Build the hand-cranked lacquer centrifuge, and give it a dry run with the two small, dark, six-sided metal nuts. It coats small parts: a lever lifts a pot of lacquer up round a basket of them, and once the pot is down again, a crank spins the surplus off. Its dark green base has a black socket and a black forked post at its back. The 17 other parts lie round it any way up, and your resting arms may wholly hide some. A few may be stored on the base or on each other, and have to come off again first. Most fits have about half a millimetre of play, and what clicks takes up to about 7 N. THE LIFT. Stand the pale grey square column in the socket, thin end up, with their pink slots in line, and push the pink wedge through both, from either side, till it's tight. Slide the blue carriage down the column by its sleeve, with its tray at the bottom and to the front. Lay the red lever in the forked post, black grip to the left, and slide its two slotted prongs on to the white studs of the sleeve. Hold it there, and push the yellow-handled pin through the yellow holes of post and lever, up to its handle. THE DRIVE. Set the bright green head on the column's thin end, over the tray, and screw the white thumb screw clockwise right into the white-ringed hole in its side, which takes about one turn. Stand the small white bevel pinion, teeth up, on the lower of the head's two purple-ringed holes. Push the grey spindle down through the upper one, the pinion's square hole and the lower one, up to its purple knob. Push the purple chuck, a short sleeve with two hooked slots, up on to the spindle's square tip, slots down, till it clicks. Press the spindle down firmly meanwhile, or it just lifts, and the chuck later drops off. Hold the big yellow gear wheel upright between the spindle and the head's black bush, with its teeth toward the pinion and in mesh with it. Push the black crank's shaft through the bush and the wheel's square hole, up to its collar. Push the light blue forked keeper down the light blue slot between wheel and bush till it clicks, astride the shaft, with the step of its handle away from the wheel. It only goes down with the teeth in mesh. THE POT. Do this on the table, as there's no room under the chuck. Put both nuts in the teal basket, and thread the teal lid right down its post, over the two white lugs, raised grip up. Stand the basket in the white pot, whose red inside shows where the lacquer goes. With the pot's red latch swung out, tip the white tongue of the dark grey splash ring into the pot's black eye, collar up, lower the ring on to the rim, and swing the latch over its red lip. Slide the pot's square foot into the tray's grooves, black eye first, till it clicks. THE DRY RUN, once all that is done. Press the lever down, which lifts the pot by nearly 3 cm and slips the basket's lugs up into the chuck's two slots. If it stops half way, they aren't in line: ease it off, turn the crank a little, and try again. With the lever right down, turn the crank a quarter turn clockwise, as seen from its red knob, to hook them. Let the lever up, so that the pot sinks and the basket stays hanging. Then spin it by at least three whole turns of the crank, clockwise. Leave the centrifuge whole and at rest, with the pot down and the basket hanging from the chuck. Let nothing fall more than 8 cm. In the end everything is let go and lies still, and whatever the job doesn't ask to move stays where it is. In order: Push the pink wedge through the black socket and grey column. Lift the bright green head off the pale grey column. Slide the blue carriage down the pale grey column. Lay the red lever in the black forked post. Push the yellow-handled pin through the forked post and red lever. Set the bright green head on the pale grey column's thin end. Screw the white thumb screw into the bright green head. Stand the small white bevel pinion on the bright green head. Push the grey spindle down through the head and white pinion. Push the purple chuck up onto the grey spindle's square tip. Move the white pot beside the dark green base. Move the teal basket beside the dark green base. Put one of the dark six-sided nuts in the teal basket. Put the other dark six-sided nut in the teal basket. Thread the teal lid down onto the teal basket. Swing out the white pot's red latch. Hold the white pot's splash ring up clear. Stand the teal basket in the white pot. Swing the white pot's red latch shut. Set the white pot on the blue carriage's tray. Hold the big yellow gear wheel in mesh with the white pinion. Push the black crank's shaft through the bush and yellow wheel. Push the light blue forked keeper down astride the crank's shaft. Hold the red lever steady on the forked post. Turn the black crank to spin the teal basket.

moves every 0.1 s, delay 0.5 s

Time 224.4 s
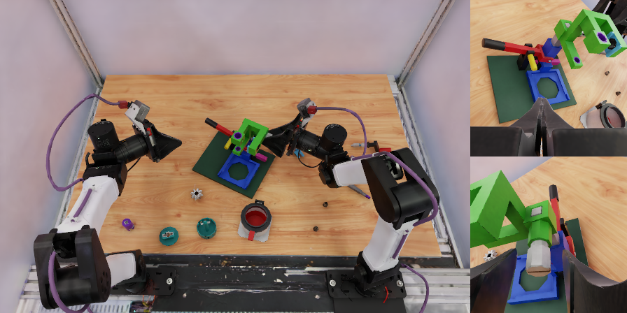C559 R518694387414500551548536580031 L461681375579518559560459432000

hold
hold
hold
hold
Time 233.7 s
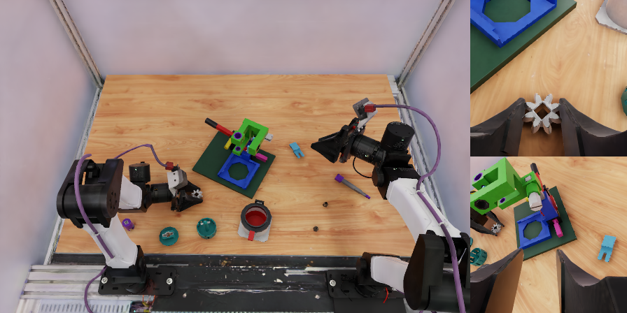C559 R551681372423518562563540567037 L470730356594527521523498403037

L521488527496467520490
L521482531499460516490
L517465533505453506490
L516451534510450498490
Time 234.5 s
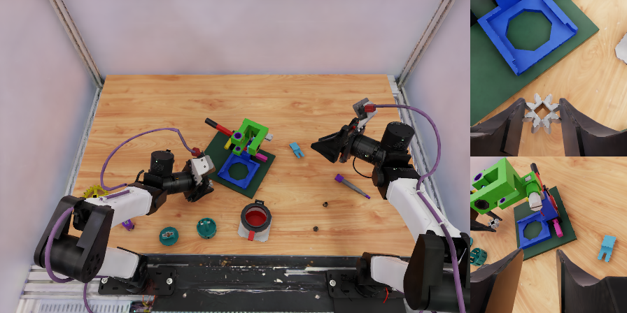C559 R551681372423518562563540567037 L483717361571552548550510414037

L515438521512473474490
L519448527510482477490
L515464531508487483490
L512477530506491488490
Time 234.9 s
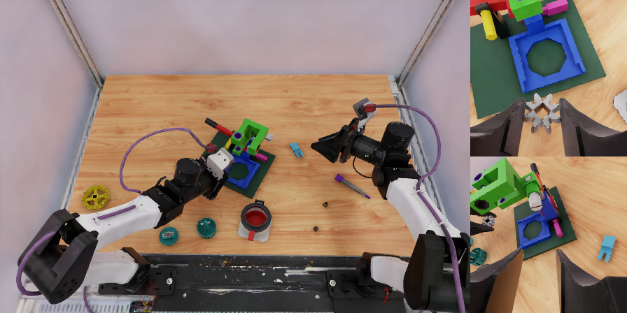C559 R551681372423518562563540567037 L490706362556544570573514433037

L506482522505493490490
L504480518505494491490
L503477514506495490490
L504477513506496491490
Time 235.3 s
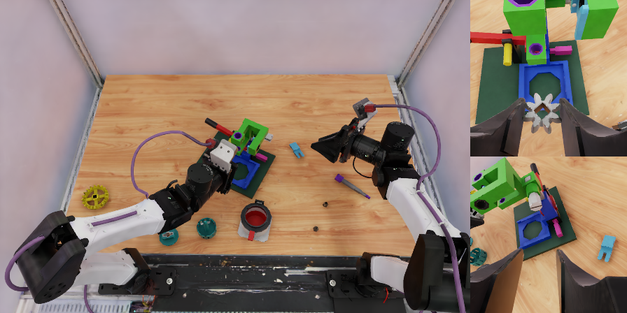C559 R551681372423518562563540567037 L495695365548532582585506448037

L504479512506496491490
L503479512506496491490
L503480511506496492490
L503484509505497493490
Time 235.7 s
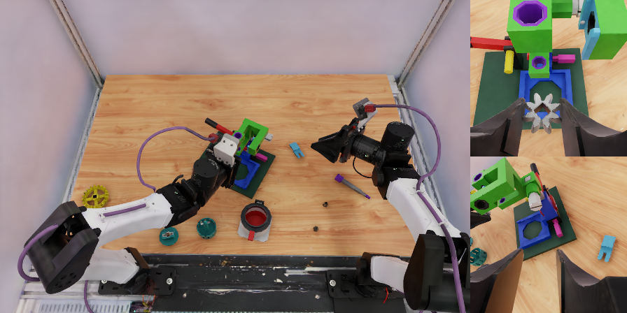C559 R551681372423518562563540567037 L496696368546532583586505450037

L503489506504499495490
L502494503502500497490
L501498501
hold
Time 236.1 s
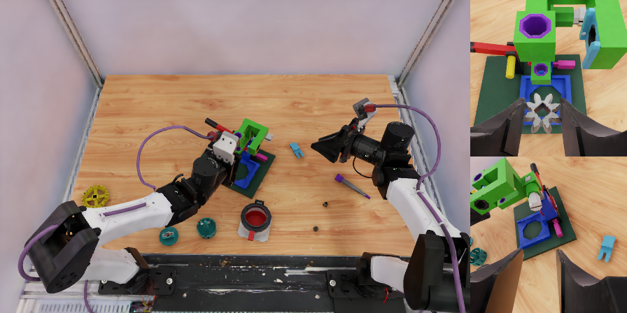C559 R551681372423518562563540567037 L496693369545529585588503452037

L501502498
L500502498
L500502498
L500502498
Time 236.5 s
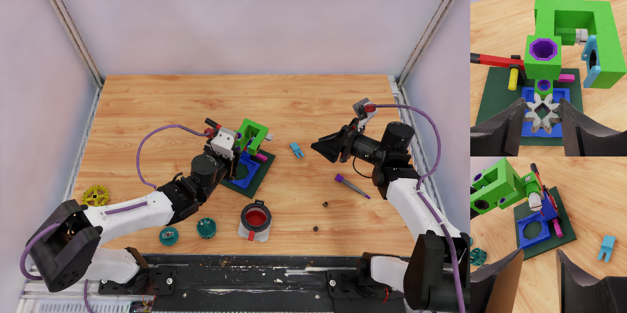C559 R551681372423518562563540567037 L497690371545524586589501454037

L500502498
L500502498
L500502499
L500502499
L500502499
L500502499
L500502499
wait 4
L503500504
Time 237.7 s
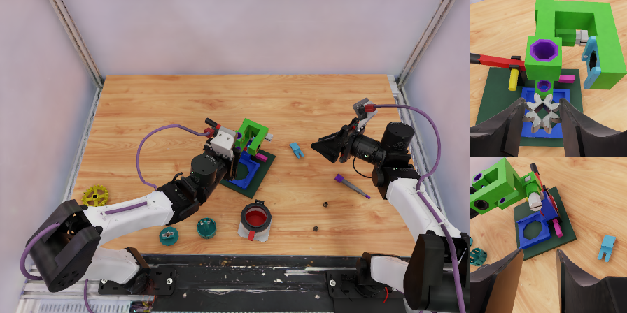C559 R551681372423518562563540567037 L496690371544524586589501454037

L505499508
L507499512
L508499516
L505499512
L505497511
L506496510
L507495512
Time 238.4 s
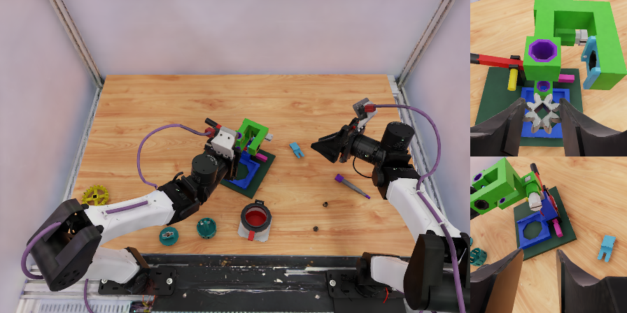C559 R551681372423518562563540567037 L498691373545525586589501454037

L506497513
L505497512
L505496512
L505494510
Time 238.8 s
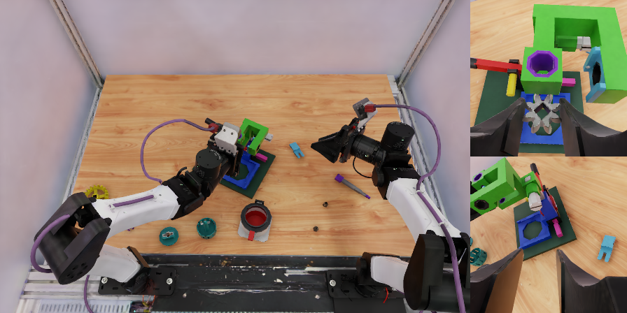C559 R551681372423518562563540567037 L499691375544526586589501454037

L504494508
L503494506
L502495505
L502496505
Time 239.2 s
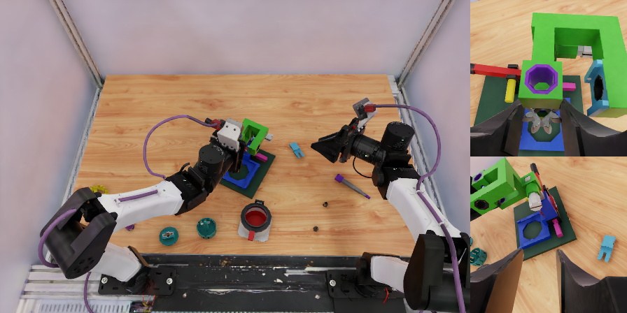C559 R551681372423518562563540567037 L500691378544527586589501454037

L502496505
L501496505
L501496504
L501496502
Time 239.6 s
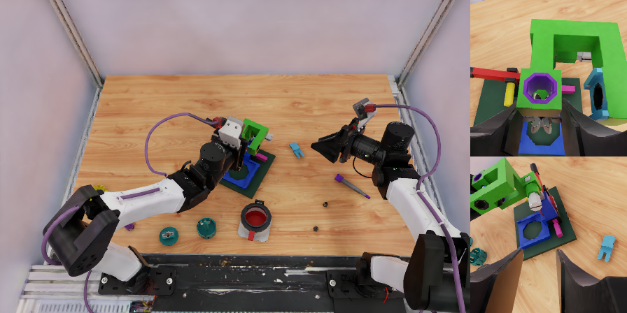C559 R551681372423518562563540567037 L501691378544526586589500454037

L501497501
hold
hold
hold
hold
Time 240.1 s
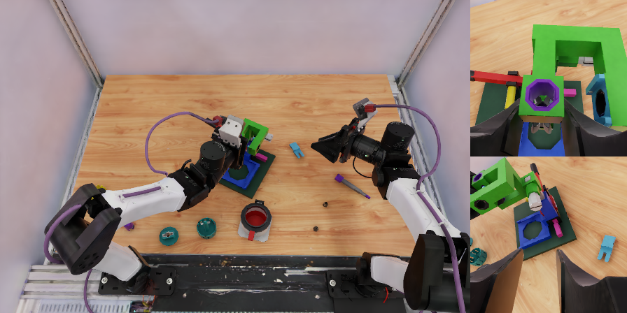C559 R551681372423518562563540567037 L501690380545525586589501454037

L500504499
L500507499
L500510499
L500511498
L499510497
L498510496
L497510496
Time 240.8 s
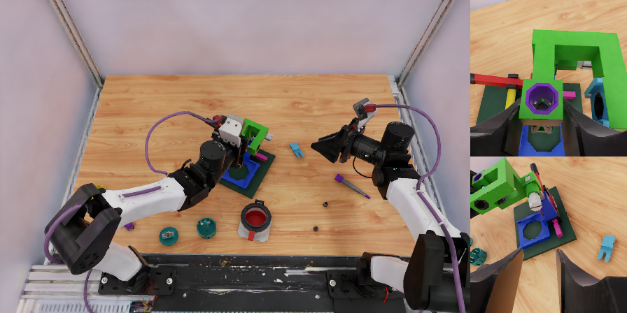C559 R551681372423518562563540567037 L501690380545524586589501454037

L497511496
L497511495498500502490
L497512495498500503490
L497511496498500503490
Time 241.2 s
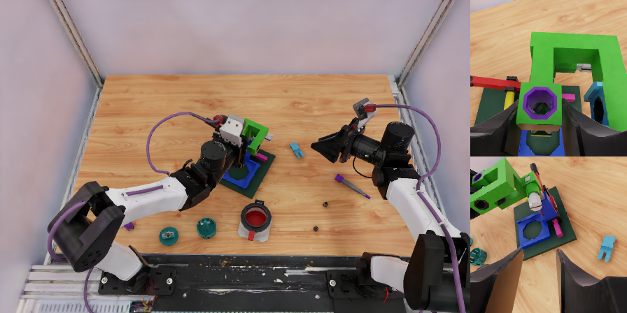C559 R551681372423518562563540567037 L502690381545523586589500454037

L498508497
L498504499
L499503499
L499502499
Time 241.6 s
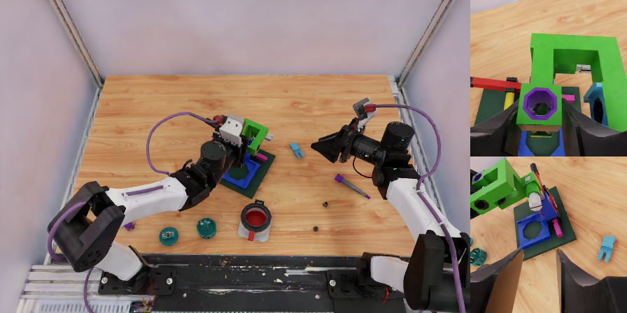C559 R551681372423518562563540567037 L502691380545523586589500454037

L499502499
L499502499
L499502499
L499502499
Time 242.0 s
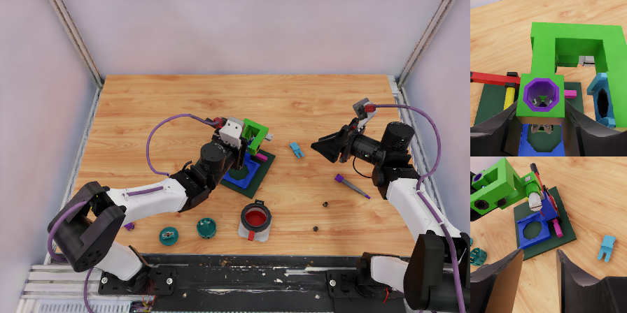C559 R551681372423518562563540567037 L501692380545524586589501454037

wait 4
L500500500500499499514
hold
hold
L501499500500500499492
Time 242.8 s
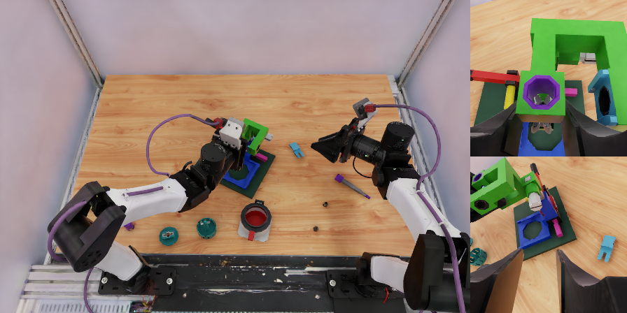C559 R551681372423518562563540566037 L501692380545525586589501454037

L501499500500500499491
L501499500500500499493
hold
hold
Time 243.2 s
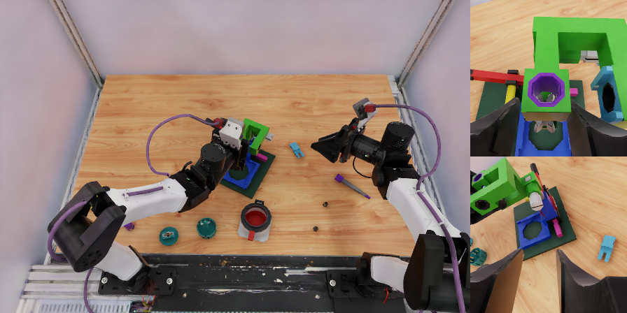C559 R551681372423518562563540566037 L501693380544525586589502454049

hold
hold
hold
hold
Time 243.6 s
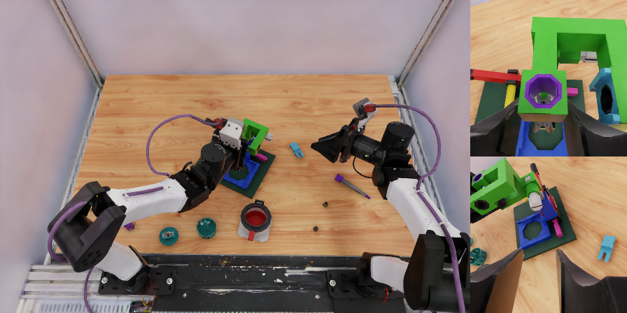C559 R551681372423518562563540566037 L501693380544525586589501454041

hold
R506507504500502495530 L496497494500500501500
R512514508500504490530 L492495488499499502500
R522525512498506483521 L489492474497503503500
R529535512497506478500 L488487463495506503500
R538547508494505471500 L482500462489514502500
R544556502492502466500 L477519464482520503500
R549560491488497462500 L470528478478522499500
R551562482486492459500 L466526490476522494500
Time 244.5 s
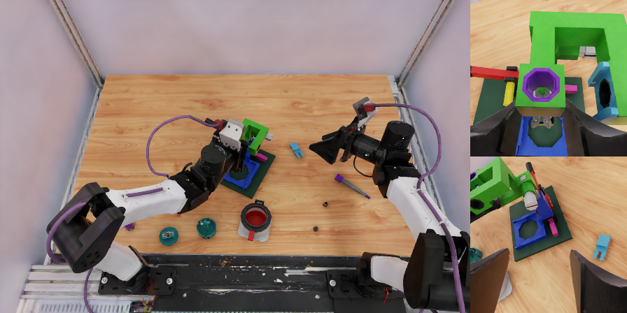C559 R553682375426521564567536565067 L500693377545527585588502453041

R548557471483487461500 L467507497481520486500
R543552462482482464500 L470491499486520480500
R537543458482480470500 L472478498492519478500
R531537458482479475500 L473471497496518478500
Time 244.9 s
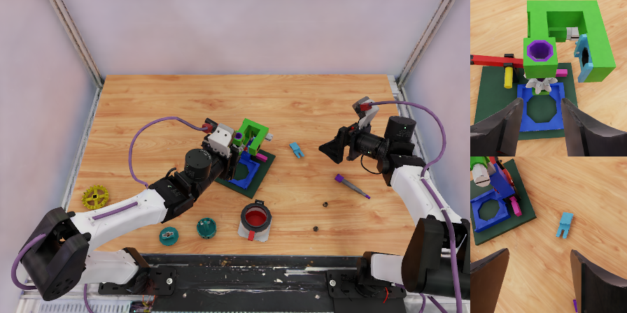C559 R565694379439543566578519560067 L493691369553533578583497444041

R521535465486482483500 L476469494499516481500
R512535473489486489500 L478467494502515483500
R505531480492491495500 L482467493504514486500
R500528483494494498500 L483468494506512488500
